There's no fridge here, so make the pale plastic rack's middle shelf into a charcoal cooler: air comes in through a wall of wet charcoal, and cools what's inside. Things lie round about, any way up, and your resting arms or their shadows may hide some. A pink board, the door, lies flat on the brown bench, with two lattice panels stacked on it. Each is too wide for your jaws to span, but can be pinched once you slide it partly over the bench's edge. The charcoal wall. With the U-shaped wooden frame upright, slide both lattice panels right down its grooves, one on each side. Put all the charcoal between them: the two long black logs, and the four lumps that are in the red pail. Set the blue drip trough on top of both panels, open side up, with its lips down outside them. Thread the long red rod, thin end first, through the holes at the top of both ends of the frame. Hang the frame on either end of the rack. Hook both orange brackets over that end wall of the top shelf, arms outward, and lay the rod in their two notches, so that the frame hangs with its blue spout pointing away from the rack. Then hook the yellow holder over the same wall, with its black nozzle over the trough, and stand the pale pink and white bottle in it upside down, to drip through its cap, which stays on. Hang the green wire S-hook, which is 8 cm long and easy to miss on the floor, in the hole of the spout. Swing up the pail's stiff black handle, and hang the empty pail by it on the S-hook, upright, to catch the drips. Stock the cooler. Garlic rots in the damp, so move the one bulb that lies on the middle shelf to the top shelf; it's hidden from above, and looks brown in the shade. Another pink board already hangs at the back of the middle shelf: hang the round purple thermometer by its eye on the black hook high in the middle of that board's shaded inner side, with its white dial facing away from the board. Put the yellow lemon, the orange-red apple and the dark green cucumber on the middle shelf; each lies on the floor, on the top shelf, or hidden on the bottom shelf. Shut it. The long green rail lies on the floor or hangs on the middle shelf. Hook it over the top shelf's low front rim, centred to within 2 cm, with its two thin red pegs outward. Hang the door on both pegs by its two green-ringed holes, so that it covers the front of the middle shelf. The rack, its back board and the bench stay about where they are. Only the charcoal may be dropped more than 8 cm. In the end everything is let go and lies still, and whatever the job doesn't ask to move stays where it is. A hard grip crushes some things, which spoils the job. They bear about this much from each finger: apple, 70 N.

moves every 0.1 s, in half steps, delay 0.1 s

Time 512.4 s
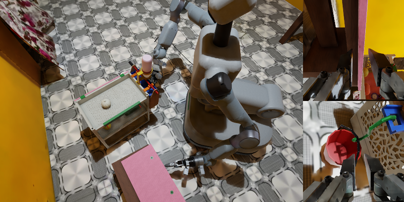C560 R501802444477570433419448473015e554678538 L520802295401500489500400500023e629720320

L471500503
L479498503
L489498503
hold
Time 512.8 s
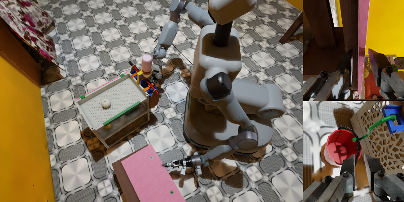C560 R501802444477570433419448473015e554678538 L517802295401500489500400500023e627721319

L497500501499500502476
L499500502499500502476
L499502502500500500486
L501502503500502500492
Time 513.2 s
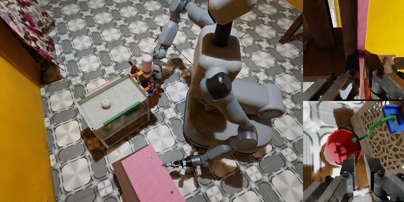C560 R501802444477570433419448473015e554678538 L516802295401499489501400500008e627721319

L501502503500502500492
L501502503501500498492
L499484502
L499466502
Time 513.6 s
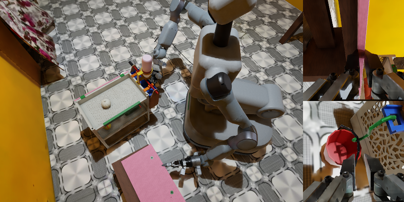C560 R501802444477570433419448473015e554678538 L516800295401501489499400500008e629718319

L501438503
L497418501
L497442501e518458478
L496474503e502484483
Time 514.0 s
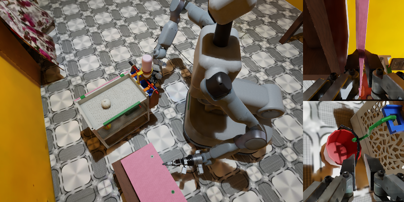C560 R501802444477570433419448473015e554678538 L517790295401500488500400500008e634712317

L497496505
L500498504
L501496503
L499496502
L499496502
L498496504
L498496504
L499496502
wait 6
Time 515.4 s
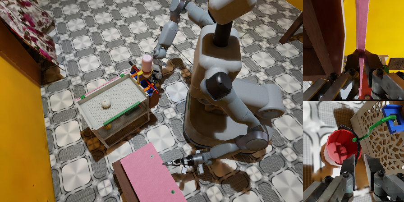C560 R501802444477570433419448473015e554678538 L516789295401500489500400500008e634711315

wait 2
L490494502496502503492e495504497
L466474501487506507492e486510493
L430446500476512517492e472520485
L397410499464516527492e455528477
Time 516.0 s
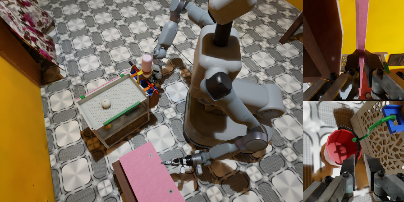C560 R501802444477570433419448473015e554678538 L510784297400494494505401509008e630713313

L375380503456518534492e443534471
L366354512447518542492e432534465
L363328522439520550492e421536462
L369310532432520555492e410532461
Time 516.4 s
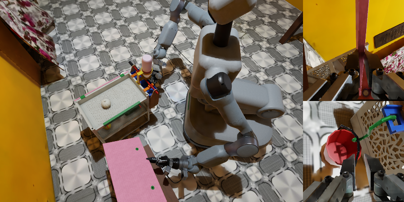C560 R501802444477570433419448473015e554678538 L484757301406469517535417543008e617718307

L384296537426516561492e404526460
L402294547422514566492e399520460
L423300550421510567492e397510461
L441310549420506569492e397502463
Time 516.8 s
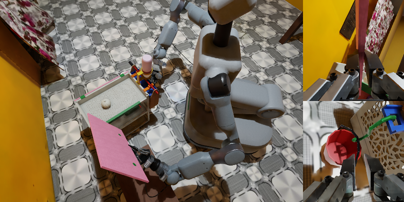C560 R501802444477570433419448473015e554678538 L464719312429452552568475569008e598722298

L457326545422504570492e401494465
L467342535425500567492e405486467
L473364522428494562492e416478471
L480382512435492557492e428476474
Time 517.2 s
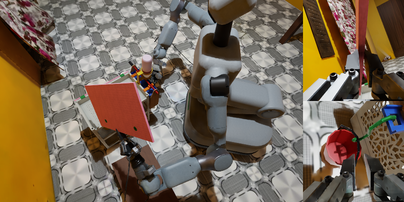C560 R501802444477570433419448473015e554678538 L457689321451464580564548560008e579719291

L483396503442492551492e435474478
L486412493450490544492e445474481
L487426486461490536492e458478485
L491444487473492527492e471482490
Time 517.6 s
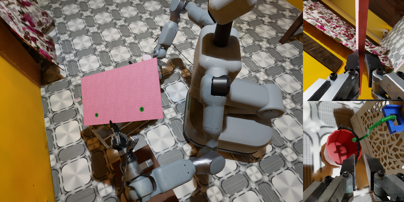C560 R501802444477570433419448473015e554678538 L454673321455483588540584536008e568715287

L494462490486494515492e485490495
L498480495496496507492e494498499
L500488496
L500490496
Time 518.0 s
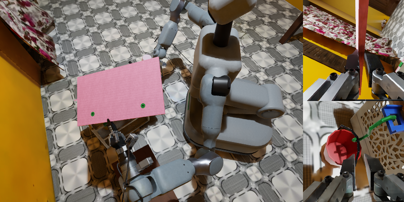C560 R501802444477570433419448473015e554678538 L453669321454487588534589531008e566713286

L498492495
L498492495
L498494495
L500494496
L500494496
L498494495
L497494496
L497494496
L498494495
L498494495
L499494497
L499494497
L498494495
L498494495
L498494495
L497494496
L497494496
L499496497
L499496497
L499496497
L499496497
L499496497
L499496497
L499496497
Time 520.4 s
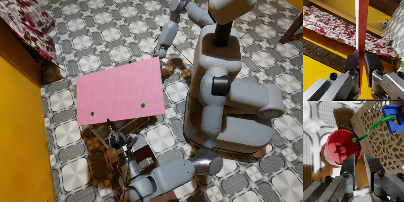C560 R501802444477570433419448473015e554678538 L453669320454486588533589532008e566713286

hold
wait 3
L500498504498502499492e496496498
L496496521495504502492e488492496
L491492545487508503492e477484493
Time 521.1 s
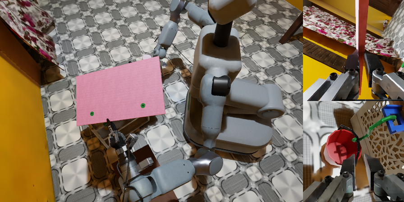C560 R501802444477570433419448473015e554678538 L453668321455486588533589531008e564712286

L488488568480512503492e463476490
L489480582475516505492e453466487
L491480592471518508492e449458485
L494482596466518510492e447446484
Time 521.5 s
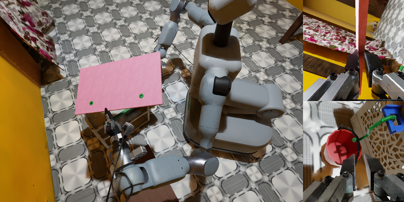C560 R501802444477570433419448473015e554678538 L450664338465502594531594509008e555703283

L497484593459516510492e448436483
L502488584453514512492e454428481
L507494571451512513492e464420479
L508502551449506512492e477414479
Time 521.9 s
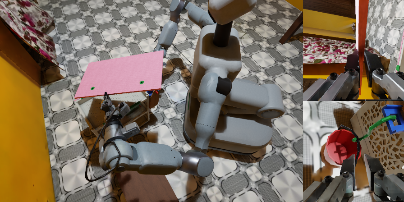C560 R501802444477570433419448473015e554678538 L449662352471527592524595480008e548691280

L507508526446502513492e493412478
L506512501449498512492e506412479
L506516471449492512492e524416479
L507518447450486510492e540424480
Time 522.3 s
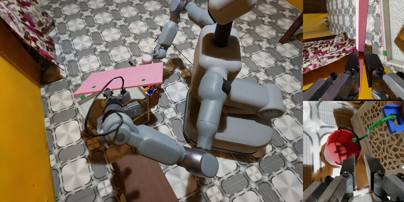C560 R501802444477570433419448473015e554678538 L450664352465556575518583447008e549674275

L510518427453482509492e552434482
L514518411458480508492e563448483
L519520397463478506492e572462487
L524524391469476504492e578474488
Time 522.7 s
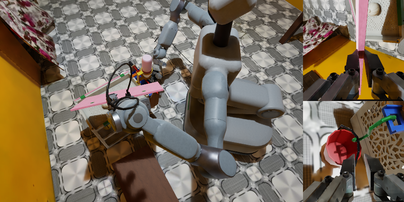C560 R501802444477570433419448473015e554678538 L452666334452572549523565427008e560663272

L529526391474476502492e578490493
L532530397480476503492e574504495
L535534405484478501492e571514498
L537534418489480499492e563520501
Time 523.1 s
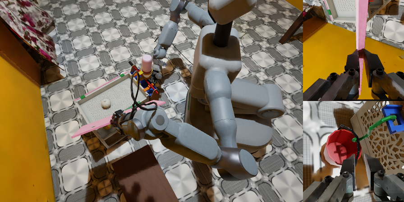C560 R501802444477570433419448473015e554678538 L458671312443577529535554423008e574662271

L534536430491484500492e555524503
L529534443494486499492e546526503
L524530461496490498492e534522504
L519524472498492499492e525518504
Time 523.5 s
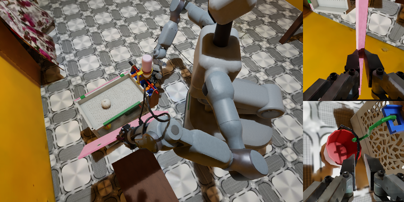C560 R501802444477570433419448473015e554678538 L464677300441578519543551425008e584666271

L512518481e514512503
L505510494e504504500
L501506498
hold
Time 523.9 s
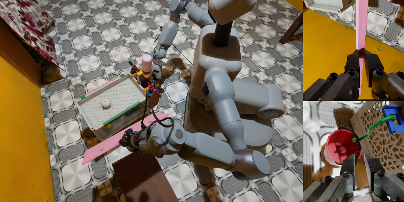C560 R501802444477570433419448473015e554678538 L465679297440578518544551426008e586668271

L501504498
L501504498
L501504498
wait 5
L496510507499500497492e492500498
L483532525500498491492e475498496
L468562553501498485492e447498493
L460592578497500479492e426496496
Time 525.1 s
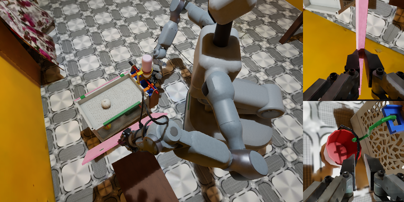C560 R501802444477570433419448473015e554678538 L461688303446583516550546427008e577667271

L458612595495500475492e407492497
L464624610489500474492e393488504
L473630614484500474492e384484512
L487628613478502477492e382478520
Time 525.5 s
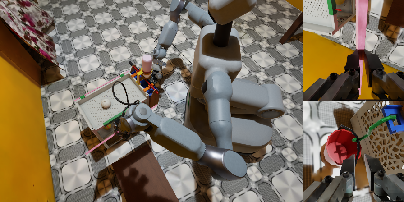C560 R501802444477570433419448473015e554678538 L454710322460591509558533425008e560665272

L499622598473502482492e384472529
L509612583471502487492e391468537
L512594565470504493492e400466541
L516576548472504497492e416468542
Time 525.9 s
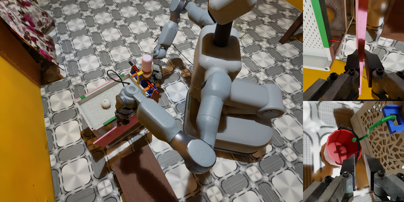C560 R501802444477570433419448473015e554678538 L454733339468594489560511420008e538659279

L515558532476504499492e431472539
L511540519481504502492e450478533
L506522510488502501492e469486520
L504508505e487494509
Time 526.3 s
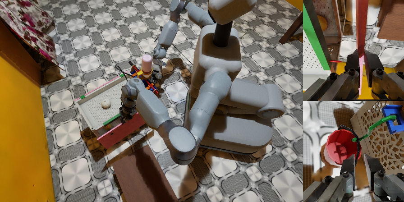C560 R501802444477570433419448473015e554678538 L456742343467592477558501418008e527655285

hold
hold
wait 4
L495500506
L493500510
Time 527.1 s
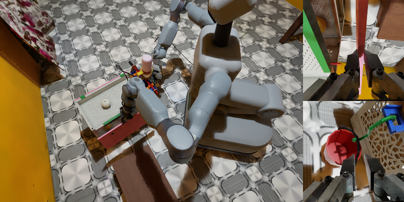C560 R501802444477570433419448473015e554678538 L456742344467592477558500418008e525654286

L491500509
L491500509e486476513
L491500509e486470515
L489498503
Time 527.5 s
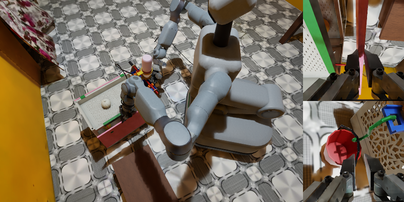C560 R501802444477570433419448473015e554678538 L454742347467592477557500418008e523651288

L493500501
L495500504
L495500506e487472516
L492500507e486466520
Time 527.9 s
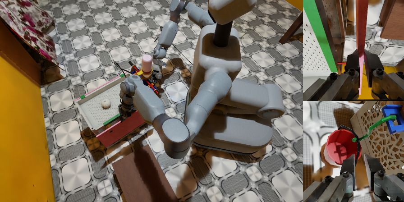C560 R501802444477570433419448473015e554678538 L454742348468592478558500418008e521648290

L490496502497498501492
L491500504
L493500505
L493502505e490476515
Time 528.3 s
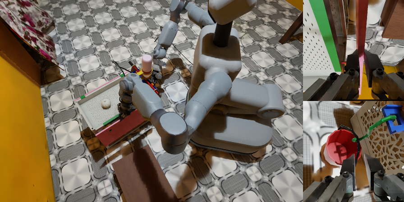C560 R501802444477570433419448473015e554678538 L452741349467591476558500419008e519644293

L494502508e490470520
L493498501
L495498497
hold
